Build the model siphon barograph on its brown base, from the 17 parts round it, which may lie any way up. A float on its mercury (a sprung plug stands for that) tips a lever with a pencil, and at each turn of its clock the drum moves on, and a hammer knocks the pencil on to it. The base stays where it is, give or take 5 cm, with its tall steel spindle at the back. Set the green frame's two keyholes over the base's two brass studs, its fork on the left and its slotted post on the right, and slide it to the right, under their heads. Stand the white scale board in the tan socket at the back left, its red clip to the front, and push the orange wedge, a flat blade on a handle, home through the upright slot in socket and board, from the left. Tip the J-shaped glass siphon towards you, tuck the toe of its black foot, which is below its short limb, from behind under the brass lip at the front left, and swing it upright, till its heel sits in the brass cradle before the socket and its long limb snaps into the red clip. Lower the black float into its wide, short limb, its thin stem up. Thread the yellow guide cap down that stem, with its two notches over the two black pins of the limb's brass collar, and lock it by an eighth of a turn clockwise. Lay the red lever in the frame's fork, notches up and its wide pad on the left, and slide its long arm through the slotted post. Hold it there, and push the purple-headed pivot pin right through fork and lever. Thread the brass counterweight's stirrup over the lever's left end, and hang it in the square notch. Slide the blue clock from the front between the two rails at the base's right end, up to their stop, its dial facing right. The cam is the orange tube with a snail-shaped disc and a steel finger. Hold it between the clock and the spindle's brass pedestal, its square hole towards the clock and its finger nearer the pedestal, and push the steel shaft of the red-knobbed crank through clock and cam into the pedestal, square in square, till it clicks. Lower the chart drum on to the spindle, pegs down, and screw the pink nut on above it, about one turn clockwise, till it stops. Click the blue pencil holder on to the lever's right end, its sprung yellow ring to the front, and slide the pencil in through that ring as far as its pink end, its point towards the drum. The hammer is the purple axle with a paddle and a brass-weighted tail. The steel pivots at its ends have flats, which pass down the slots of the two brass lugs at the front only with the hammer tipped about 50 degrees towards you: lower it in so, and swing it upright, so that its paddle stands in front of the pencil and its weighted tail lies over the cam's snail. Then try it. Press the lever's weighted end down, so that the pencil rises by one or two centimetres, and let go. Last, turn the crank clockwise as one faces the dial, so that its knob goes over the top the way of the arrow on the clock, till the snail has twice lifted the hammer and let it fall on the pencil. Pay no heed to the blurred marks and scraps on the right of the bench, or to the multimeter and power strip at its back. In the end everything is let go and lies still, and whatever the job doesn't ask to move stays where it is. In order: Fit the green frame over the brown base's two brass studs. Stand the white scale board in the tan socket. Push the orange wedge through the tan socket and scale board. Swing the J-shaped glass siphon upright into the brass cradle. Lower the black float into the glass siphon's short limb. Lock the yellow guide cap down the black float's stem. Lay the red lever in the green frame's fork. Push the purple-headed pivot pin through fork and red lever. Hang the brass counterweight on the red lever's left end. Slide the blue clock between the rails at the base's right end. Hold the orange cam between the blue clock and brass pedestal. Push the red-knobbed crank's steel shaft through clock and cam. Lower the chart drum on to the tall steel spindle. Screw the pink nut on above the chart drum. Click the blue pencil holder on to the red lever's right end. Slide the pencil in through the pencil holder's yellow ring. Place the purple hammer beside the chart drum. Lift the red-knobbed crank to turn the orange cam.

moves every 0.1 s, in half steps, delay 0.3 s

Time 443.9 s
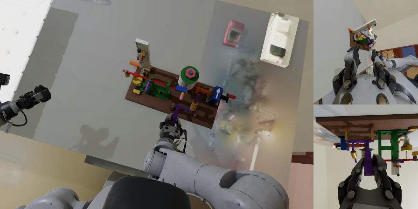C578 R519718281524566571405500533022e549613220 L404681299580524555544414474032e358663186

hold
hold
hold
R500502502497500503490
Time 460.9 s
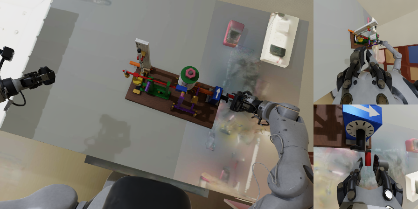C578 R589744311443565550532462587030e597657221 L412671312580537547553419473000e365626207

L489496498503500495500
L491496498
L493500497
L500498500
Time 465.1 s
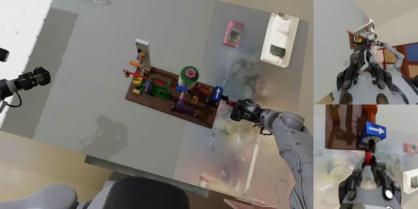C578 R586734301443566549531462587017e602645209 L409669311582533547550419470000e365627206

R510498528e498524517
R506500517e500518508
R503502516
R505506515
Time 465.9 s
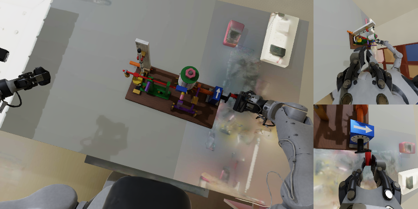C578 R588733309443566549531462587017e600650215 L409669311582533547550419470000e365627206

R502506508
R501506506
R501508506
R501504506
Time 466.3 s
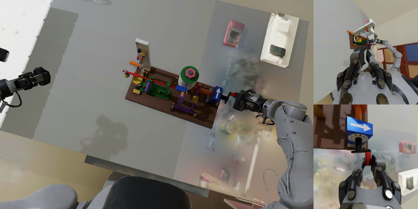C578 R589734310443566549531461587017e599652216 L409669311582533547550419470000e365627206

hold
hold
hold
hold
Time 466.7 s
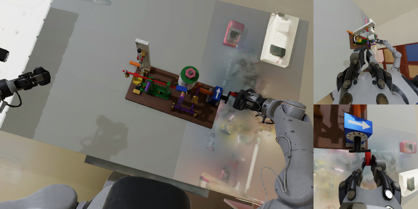C578 R589736311443566549531462587017e599653218 L409669311582533547550419470000e365627206

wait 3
R501504504
R501510506
R502520508
R502528508
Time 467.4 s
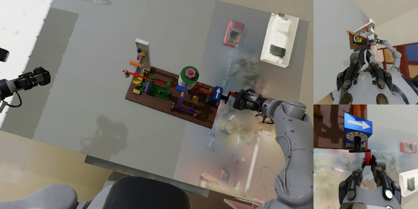C578 R589736312443566549531462587017e599654218 L409669311582533547550419470000e365627206

R500532502
R499530496
R496528491
R495526487
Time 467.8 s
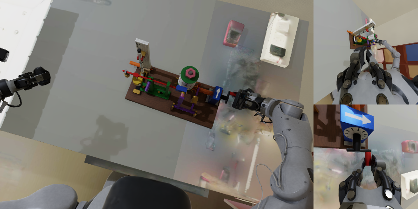C578 R590740313443566549531462587017e598657220 L409669311582533547550419470000e365627206

R491526479
R490524473
R489518468
R488512466
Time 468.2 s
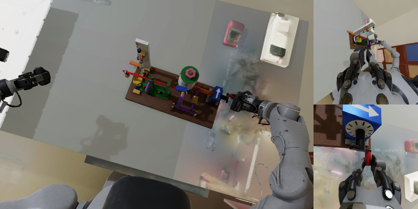C578 R589744311443565550531461587017e598659219 L409669311582533547550419470000e365627206

R488502466e522488469
R489496468e523486466
R488486472
R490482473
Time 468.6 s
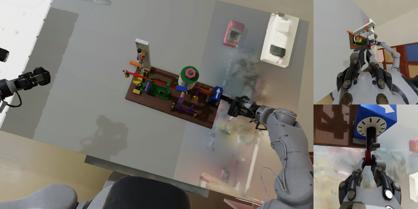C578 R587747306443566550531461587017e601657216 L409669311582533547550419470000e365627206

R491476479
R494472483
R495468489
R497468495
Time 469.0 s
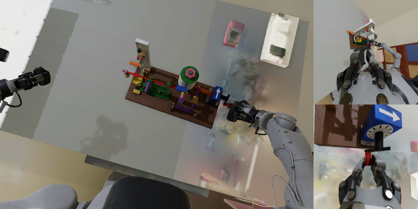C578 R585745300443566549531462587017e604653210 L409669311582533547550419470000e365627206

R500468502
R503468505
R505470513
R506472517e502502498
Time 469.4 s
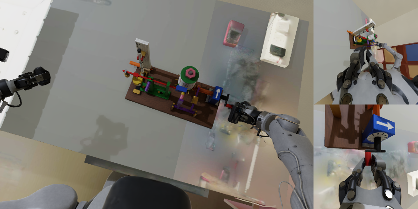C578 R585739298443566549531462587017e605649207 L409669311582533547550419470000e365627206

R507480523e499506504
R507484525
R507492525
R510496527
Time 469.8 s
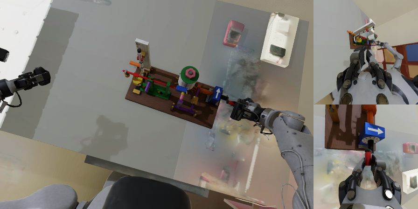C578 R586733301443566549531462587017e605648206 L409669311582533547550419470000e365627206

R510504528
R510508528
R506506517
R503508514
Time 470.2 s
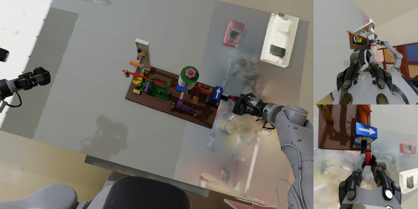C578 R588732306443566549531462587017e603650210 L409669311582533547550419470000e365627206

R505512513
R505512515
R502508510
R501508506
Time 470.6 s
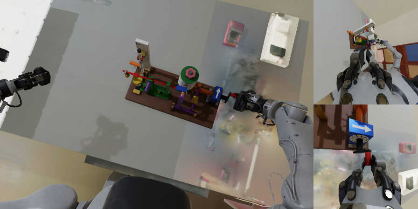C578 R589733310443566549531462587017e602653214 L409669311582533547550419470000e365627206

R501508504
R501510506
R501510506
R501510504
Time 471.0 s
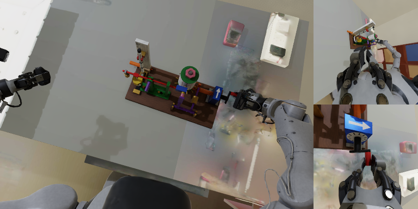C578 R589735311443566549531462587017e600655216 L409669311582533547550419470000e365627206

R501508504
R500504502
hold
hold
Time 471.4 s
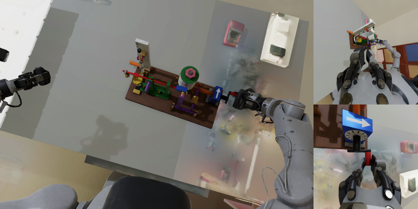C578 R590737312443566549531462587017e600656217 L409669311582533547550419470000e365627206

hold
R500500500500500500520
R500500500500500500520
R500500500500500500516
hold
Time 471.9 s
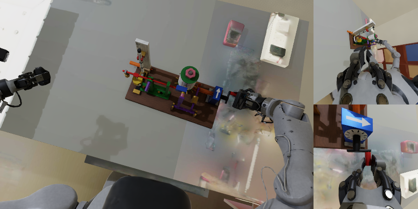C578 R590738312443566549531462587017e600657217 L409669311582533547550419470000e365627206

hold
hold
hold
R519482484
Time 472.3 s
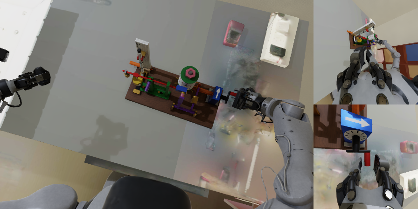C578 R589737313443565549531462587034e600656217 L409669311582533547550419470000e365627206

R534462470
R542444468
R539436471
R535430472
R537430472
R523458483
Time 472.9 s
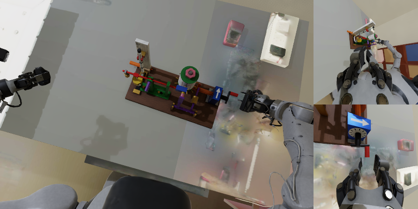C578 R595729308442566549531462587034e602652212 L409669311582533547550419470000e365627206

R509486496
R501504496
R502504498
R502504498
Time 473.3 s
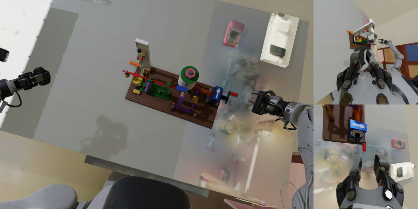C578 R600718304443565550531461587034e604647207 L409669311582533547550419470000e365627206

R502504498
R502504498
R502504498
hold
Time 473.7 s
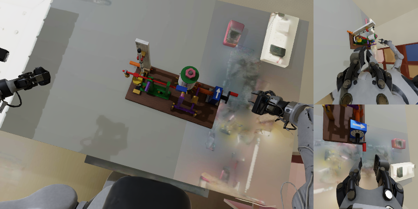C578 R600718304443565550531461587034e604647207 L409669311582533547550419470000e365627206

hold
hold
hold
hold
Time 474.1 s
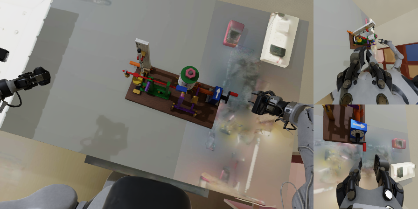C578 R600719304443565549531461587034e604647207 L409669311582533547550419470000e365627206

hold
hold
hold
hold
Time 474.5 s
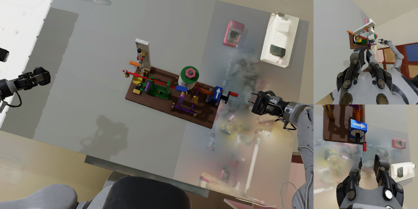C578 R600719304443565549531461587034e604647207 L409669311582533547550419470000e365627206

done
